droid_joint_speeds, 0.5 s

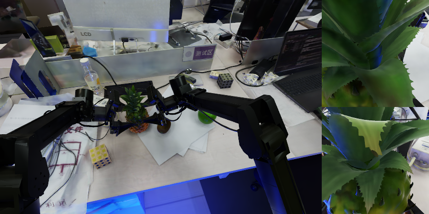R joints 17 137 106 -10 -64 -40, 486 20 89, 1 95 -31, 100 -2 -1, 71. L joints -8 136 106 -30 69 59, 486 65 86, 2 -95 -32, -100 -3 2, 77. Camera 75 25 603, 64 -12 -76, -19 -98 0

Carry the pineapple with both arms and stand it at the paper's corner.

[-0.17, -0.15, -0.14, -0.18, -0.05, -0.15, 0.00, 0.16, -0.16, -0.12, -0.28, 0.00, 0.20, 0.00]
